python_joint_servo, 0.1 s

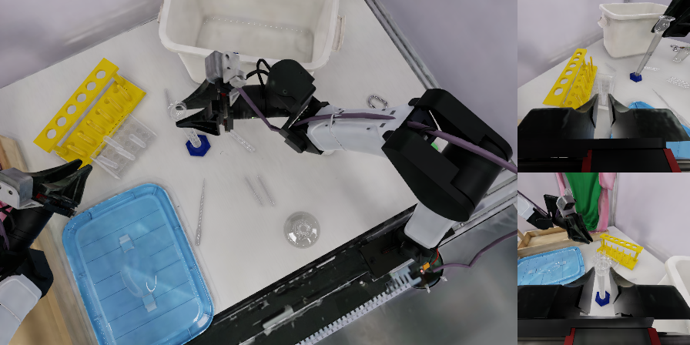R joints 22 110 54 63 -44 5, 410 -9 183, 40 91 9, 92 -40 -1, 28. L joints 8 106 47 48 62 10, 435 216 122, 58 -81 -10, -81 -58 2, 23. Camera 141 -27 741, 19 -9 -98, -47 -88 -1
right.servo_j([0.385, 1.917, 0.934, 1.094, -0.774, 0.084])
right.gripper.move(0.028)
left.servo_j([0.132, 1.857, 0.814, 0.835, 1.076, 0.166])
left.gripper.move(0.023)

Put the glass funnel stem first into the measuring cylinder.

right.servo_j([0.386, 1.918, 0.933, 1.077, -0.769, 0.084])
right.gripper.move(0.017)
